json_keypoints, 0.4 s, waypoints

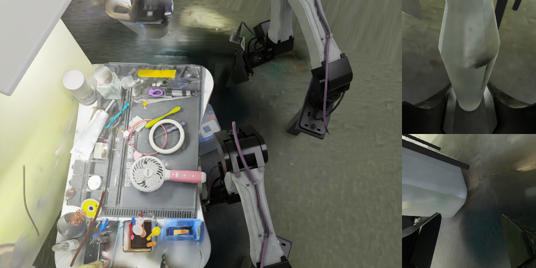R 282 -304 -169, 74 61 -28, 17 -57 -80, 82. L 266 151 -207, 82 54 -19, 56 -83 2, 36. Camera 189 193 814, 11 -27 -96, -93 -37 0
{"right": {"points": [192.9, -377.2, -135.8, 273.4, -274.8, -128.2, 290.6, -333.5, -210.4]}, "left": {"points": [168.3, 85.6, -183.8, 281.9, 127.7, -206.5, 250.7, 174.2, -207.5]}}

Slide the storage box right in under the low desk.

{"right": {"points": [195.0, -380.4, -134.2, 275.2, -277.9, -126.1, 294.3, -337.6, -207.2]}, "left": {"points": [166.4, 89.0, -189.4, 276.3, 136.2, -213.5, 251.6, 172.9, -213.9]}}
